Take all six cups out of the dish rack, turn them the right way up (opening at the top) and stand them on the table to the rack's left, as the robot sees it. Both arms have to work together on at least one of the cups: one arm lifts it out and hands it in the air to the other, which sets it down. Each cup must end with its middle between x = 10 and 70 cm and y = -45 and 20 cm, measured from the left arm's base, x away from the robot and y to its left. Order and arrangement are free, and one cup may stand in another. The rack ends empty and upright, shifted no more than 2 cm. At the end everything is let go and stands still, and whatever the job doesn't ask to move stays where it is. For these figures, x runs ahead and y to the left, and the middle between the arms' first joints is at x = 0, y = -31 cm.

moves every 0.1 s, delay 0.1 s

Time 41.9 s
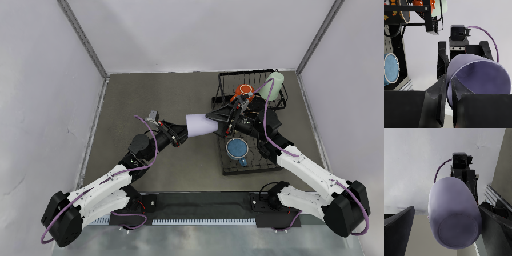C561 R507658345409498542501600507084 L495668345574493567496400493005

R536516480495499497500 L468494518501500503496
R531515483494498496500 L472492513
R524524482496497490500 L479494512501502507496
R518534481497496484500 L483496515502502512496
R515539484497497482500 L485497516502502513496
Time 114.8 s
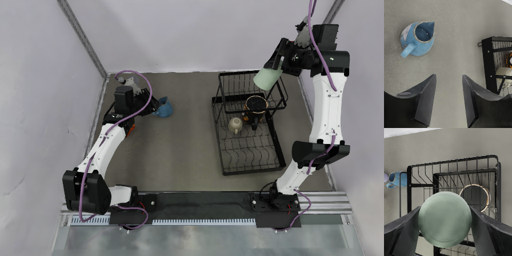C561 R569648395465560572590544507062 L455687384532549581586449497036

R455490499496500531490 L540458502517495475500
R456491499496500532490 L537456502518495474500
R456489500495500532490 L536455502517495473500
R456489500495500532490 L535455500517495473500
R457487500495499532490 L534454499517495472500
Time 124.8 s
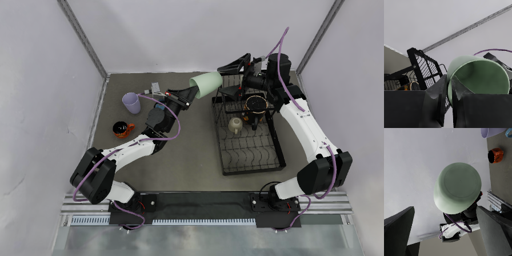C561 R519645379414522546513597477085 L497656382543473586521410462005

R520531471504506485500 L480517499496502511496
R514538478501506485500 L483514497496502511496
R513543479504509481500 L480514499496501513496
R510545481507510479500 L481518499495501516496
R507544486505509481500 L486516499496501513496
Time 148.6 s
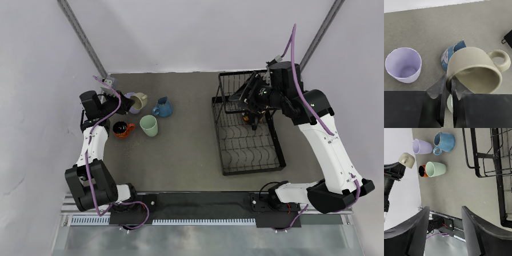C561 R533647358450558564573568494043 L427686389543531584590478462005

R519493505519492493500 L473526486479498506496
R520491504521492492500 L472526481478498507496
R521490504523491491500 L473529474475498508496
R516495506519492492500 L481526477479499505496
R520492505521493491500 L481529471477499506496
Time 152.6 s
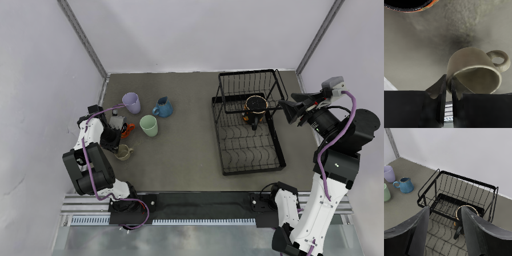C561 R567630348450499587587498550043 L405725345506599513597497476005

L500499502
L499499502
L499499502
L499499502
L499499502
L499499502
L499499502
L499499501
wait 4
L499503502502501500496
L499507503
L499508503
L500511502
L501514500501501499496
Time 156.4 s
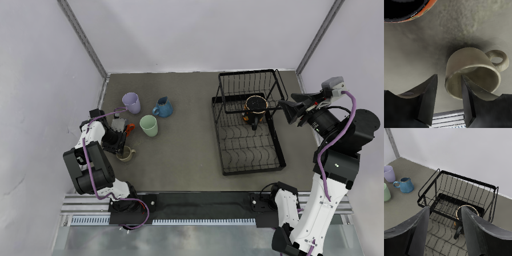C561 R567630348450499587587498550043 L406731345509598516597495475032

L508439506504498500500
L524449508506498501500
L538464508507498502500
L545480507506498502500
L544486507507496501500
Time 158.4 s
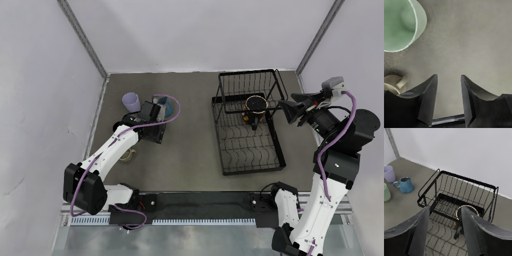C561 R567630348450499587587498550043 L457711354511590543595502470032

L530489515512492498500
L532486517514491497500
L541482518516492496500
L538480517515493496500
L539479519516492495500
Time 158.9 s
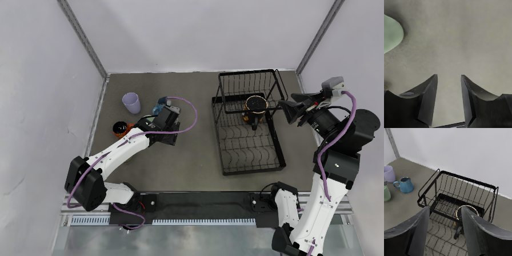C561 R567630348450499587587498550043 L469712354512586549595503470032

L542476520518491494500
L549475520519491493500
L541476518517493493500
L540475518517491492500
L541474518518491492500
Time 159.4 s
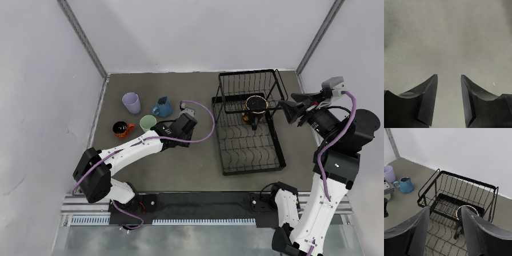C561 R567630348450499587587498550043 L484712354514580558595505470032

L550474516520491492500
L542476514517493492500
L540476515517492492500
L541475515518491491500
L550474515520491490500
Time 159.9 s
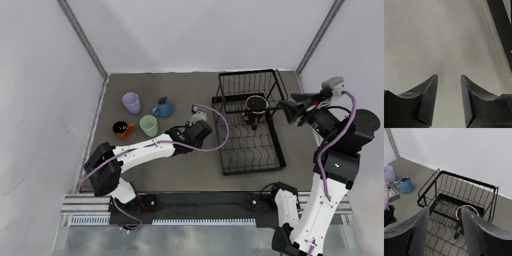C561 R567630348450499587587498550043 L497712355514573567596507472032

L557477511520492490500
L556477511520491489500
L554475513520490489500
L554475513520489488500
L554476512520490488500
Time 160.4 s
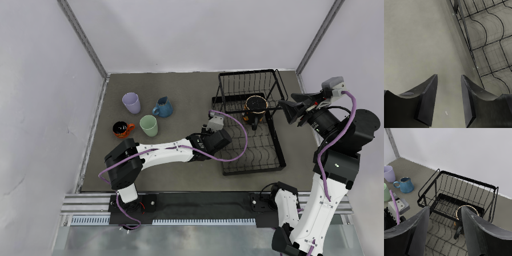C561 R567630348450499587587498550043 L515714355515562577596508474032

L553478512520490488500
L552480511520490489500
L552480511520490489500
L551480511519490488500
L550481510519490488500
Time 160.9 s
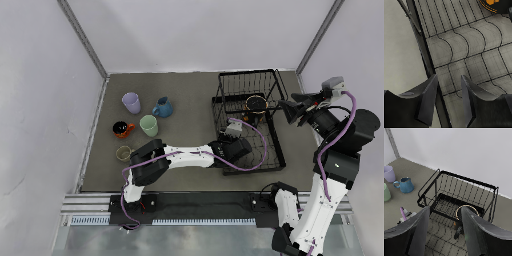C561 R567630348450499587587498550043 L534716356515549586597508478032

L549482510519490489500
L548483509519490489500
L548485508518491490500
L544485507517491490500
L539483506516491490500
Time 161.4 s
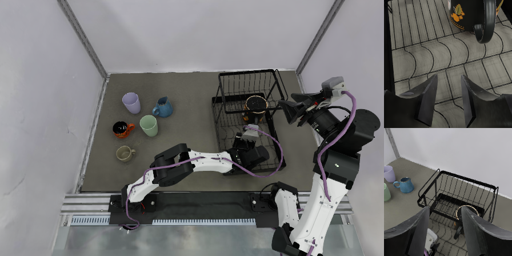C561 R567630348450499587587498550043 L550720358514535592598505483032

L531481505514491491500
L522481507512492492500
L516482509510493493500
L512484509508493494500
L510485509507493494500
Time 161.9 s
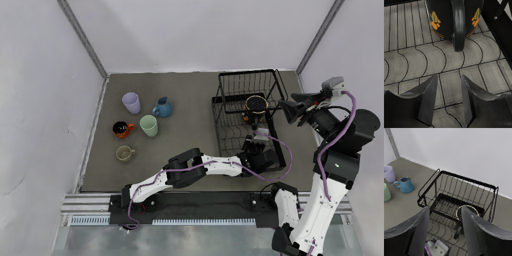C561 R567630348450499587587498550043 L562723360512524596599503487032

L509485509506494495500
L507486508506494495500
L507486508506494495500
L507486509506494495500
L505485509505494495500
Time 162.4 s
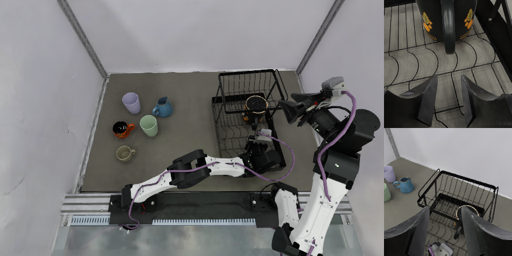C561 R567630348450499587587498550043 L566725362512521597599503487032

L503484507505494495500
L501482506504494495500
L500481505504494494500
L500481505504494494500
L500482504504494495500
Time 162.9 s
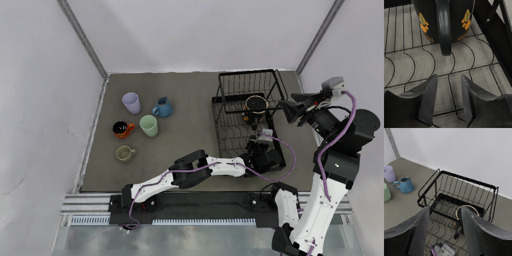C561 R567630348450499587587498550043 L567725363512520597599503488032

L500484504503495495500
L499490503502496497500
L498497501
hold
L500502499
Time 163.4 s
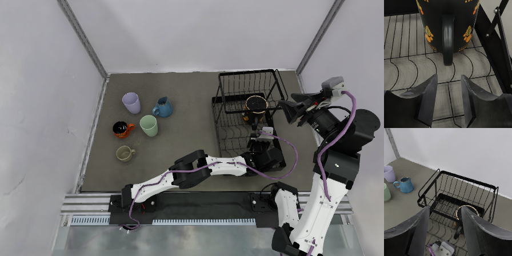C561 R567630348450499587587498550043 L567720364507516598600500493032

L501503499
L501502499
L501502499
hold
hold
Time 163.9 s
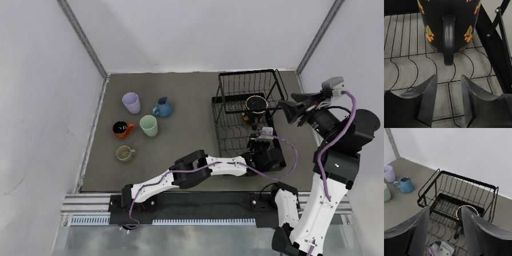C561 R567630348450499587587498550043 L567721364507516598600499493032

hold
hold
hold
hold
L503497509502502499506
L504494518504502498506
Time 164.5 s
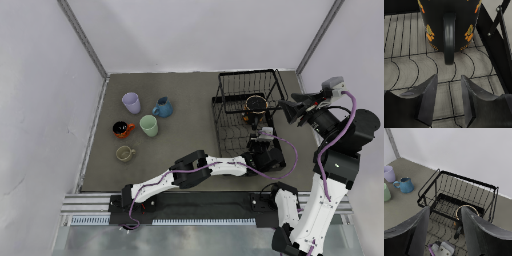C561 R567630348450499587587498550043 L567721364507516598600500493033

L505494527506502498505
L504495532507501498500
L504496524506501499500
L505493520506502499500
L506490516506503498500
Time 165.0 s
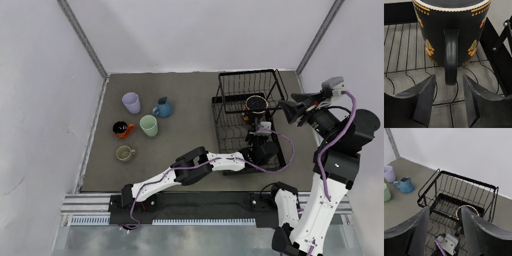C561 R567630348450499587587498550043 L567722373506512599600500494038

L507488516506503497500
L506491511505502498500
L504493512504501499500
L502495512504501499500
L502495511503501499500
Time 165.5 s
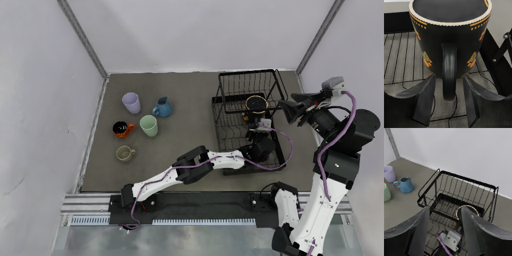C561 R567630348450499587587498550043 L567720378506507600600499494038

L501496511503501500500
L502495511503501500500
L502495510504501500500
L502496507503501499500
L502497505
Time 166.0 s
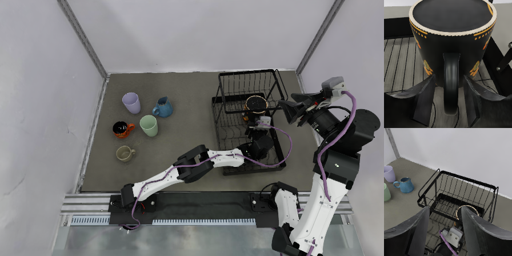C561 R567630348450499587587498550043 L567720381505504600600500495038

L503496502
L503494502
L502494502
L502495502
L502495502
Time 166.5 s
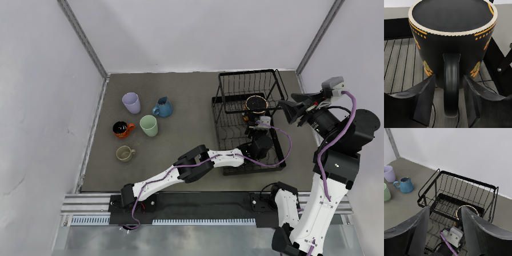C561 R567630348450499587587498550043 L567721382505504600600500495038

L501497502
L500498501
hold
hold
hold
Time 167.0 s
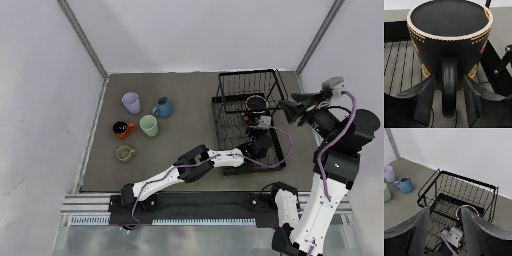C561 R567630348450499587587498550043 L568719382507502600600499493038

hold
L499500501500500501462
L499500501500500501462
L499500501500500500475
L499501500500499501488
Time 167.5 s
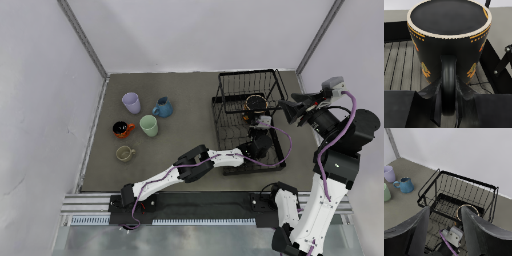C561 R567630348450499587587498550043 L568719382507502600600499493012

L499501500500499501488
L499500500500499500488
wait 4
L498497497499500502490
L497493495498500504490
L495489490498499505490
L494486485498499506490
L496477481499500503490
L497469481500500500490
L499469482
L501469484
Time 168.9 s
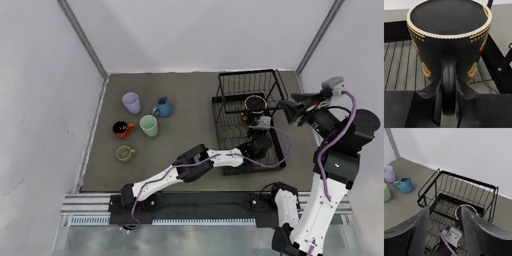C561 R567630348450499587587498550043 L566719381506504600600502494013

L502469486501500497490
L502469488501500497490
L502469488501500497490
L502469488501500497490
L501470490501500496490
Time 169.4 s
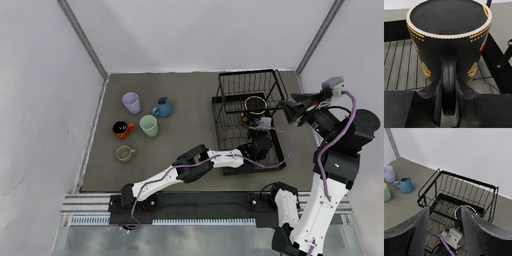C561 R567630348450499587587498550043 L566719380506504600600503494013

L501471493502500495490
L502473499502500493490
L501475504503500492490
L501478506502499492490
L501481506502499492490
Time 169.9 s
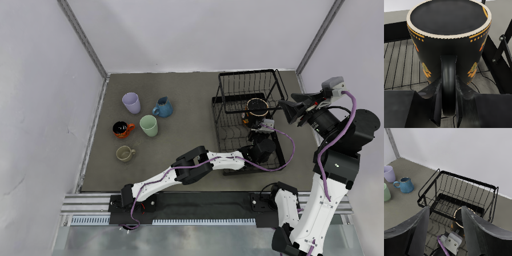C561 R567630348450499587587498550043 L567716376507505600600506493013

L501485504502500493490
L502490503502500494490
L502494502501500495490
L502497502
L501499502
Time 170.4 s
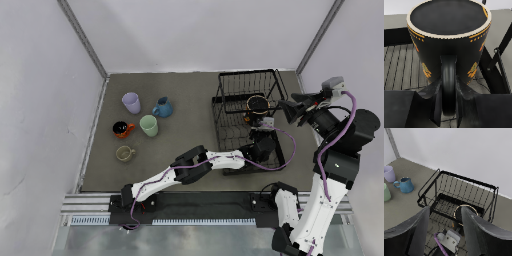C561 R567630348450499587587498550043 L567712376507503600600501493013

L501500502
hold
hold
hold
L502499499
L502500499
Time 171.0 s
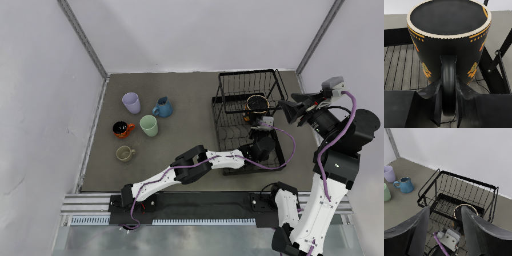C561 R567630348450499587587498550043 L567712377506503600600500494013

hold
L501502499
L501503499
L500503499
L500503499
L500503499
L500503500
L500503500
L500502500
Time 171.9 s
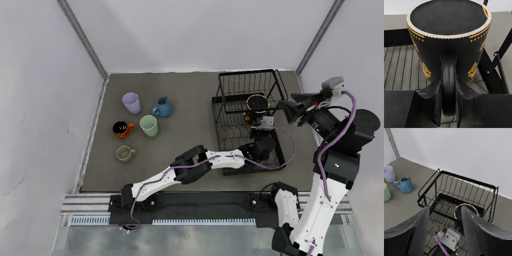C561 R567630348450499587587498550043 L567711377506503600600499494013

L500502500
hold
L500497486500500496490
L499493472501500492490
L495490461499501493490
L492485450497502494490
L493482457497502494490
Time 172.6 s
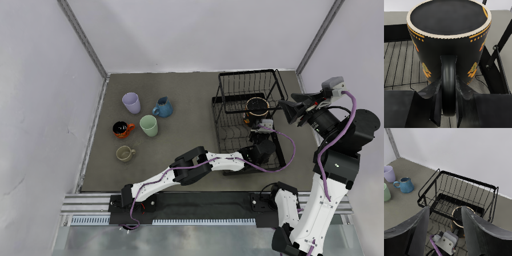C561 R567630348450499587587498550043 L567712371507503600600498493013

L489480460496502494490
L482485463495502495490
L478498468495501499490
L474500467494501499490
L474500464493502499490
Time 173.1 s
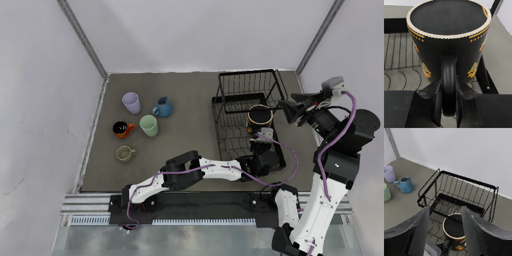C561 R567630348450499587587498550043 L565703356514507599598488487013

L476504465493502500490
L478501466490503499490
L479499470488504496490
R495503499505496495500 L478496476484504494490
R490506497510492489500 L478492481481503492490
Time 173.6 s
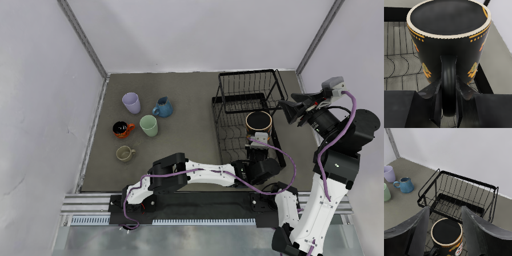C561 R567630348450499587587498550043 L561696345521515596596478482013

R486511496514489483500 L475495485478501491490
R484514496517487479500 L473499486477499491490
R484515497519487477500 L470500488476497491490
R485516497521487477500 L467498489476495490490
R485516497521487477500 L463496492475493490490
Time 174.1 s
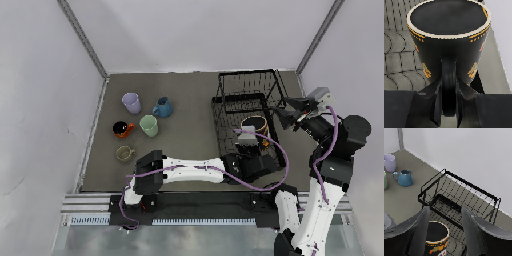C561 R562633346440497580579480558043 L555690338530534589591461484013

R485516497522488477500 L460495493476492491490
R484516496522487478500 L458495492476492491490
R484518495522488479500 L457497490477492492490
R484520493523488479500 L456499489477492492490
R482521491523488480500 L454503489476492493490
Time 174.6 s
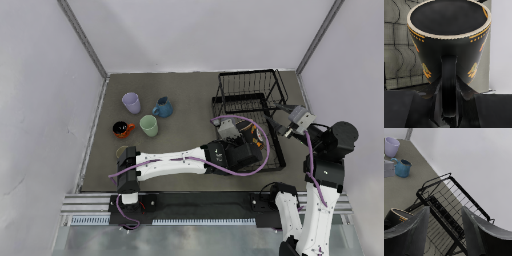C561 R555640343426497567558447561043 L543682333536556575581442505013

R481523490523488481500 L451508492476492494490
R481524489523489482500 L450511494476491495490
R482526491523490483500 L451511498477491494490
R483526492522490483500 L452510501478491494490
R489520497518494487500 L465514502483493496490
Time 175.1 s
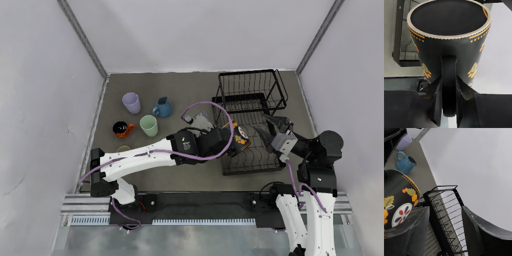C561 R547649337415497552535422553043 L525674331541568560569433528013

R488521500516495488500 L469513507485493496490
R486526501515494489500 L472512511486494495490
R485527501514494490500 L476514512486494496490
R482530506513494490500 L472512517487493496490
R479530509514494490500 L472510519487494495490
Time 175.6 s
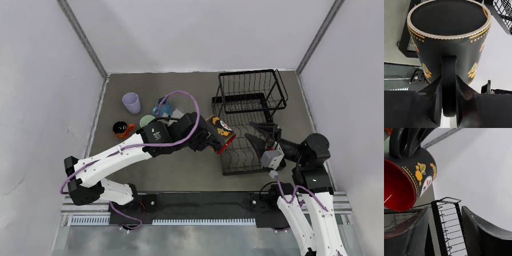C561 R540657334408500539518411542043 L510669334545572553556431545013

R477530511514494490500 L475512518487495495490
R473532515513495490500 L475512520487495495490
R471532519512496490500 L478512519488496495490
R469530519513496491500 L481512518488498494490
R477523517511498493500 L489514513490500496490
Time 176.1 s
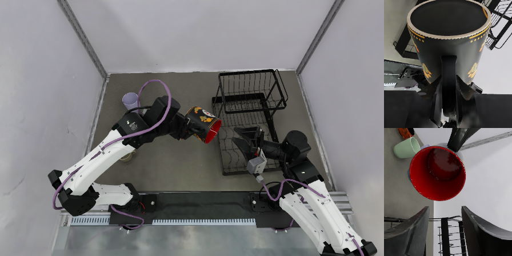C561 R529668335404506526503405532043 L496663343547571551541430559013

R482518515511500495500 L493515512491501497490
R485512511511500496500 L498516510492502497490
R484511508510499497500 L499516510492502497490
R485514508507499497500 L499515511493501497490
R488513508506500497500 L500515510494501497490
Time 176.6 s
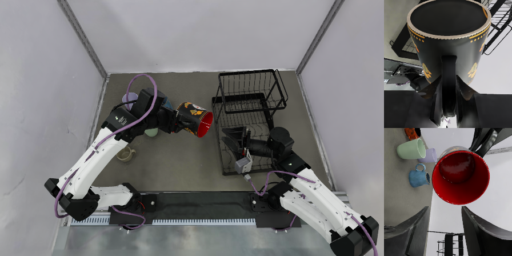C561 R521673337403510521496403524043 L490662347549571550534432565013

R491511506505500497500 L503515508494502498490
R492509505505500498500 L504515507494503498490
R493509504505500498500 L504516507494503498490
R492510504504500498500 L504516508494502498490
R493510503504500498500 L504515508494502498490
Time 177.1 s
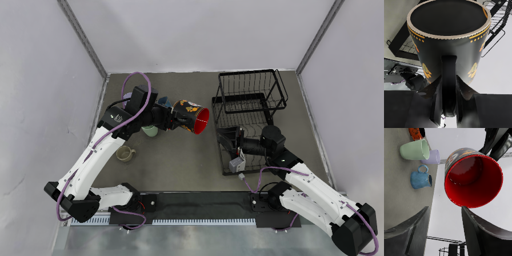C561 R517677339403513519492403521043 L486661350550571550528432568013

R495509503503500498500 L506516507495503499490
R498508503503501499500 L508516505495504499490
R499507502 L510516504496504500490
R500506502 L511516503496504500490
R500507501 L510516504496504500490
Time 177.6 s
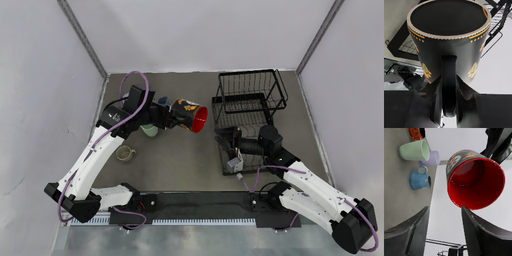C561 R515678340403513519491402519043 L485661351550571550526433569013

R500507501 L510516504496504500490
R500506501 L510516504496504500490
R500503501 L509515505497503500490
L507510506
L504503505
